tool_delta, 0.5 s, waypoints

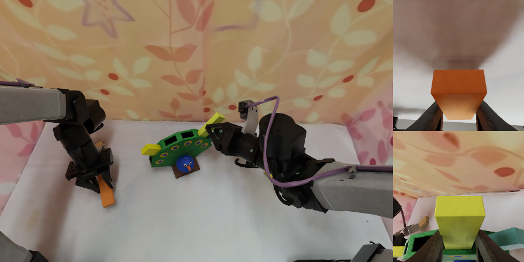R 45 436 268, -66 36 65, 65 71 26, 27. L -244 535 150, 20 87 -46, 92 0 39, 28. Camera 574, 0 86 52, 100 0 0

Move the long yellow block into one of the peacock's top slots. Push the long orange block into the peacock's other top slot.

R518499490500500499473 L494500490500500500472
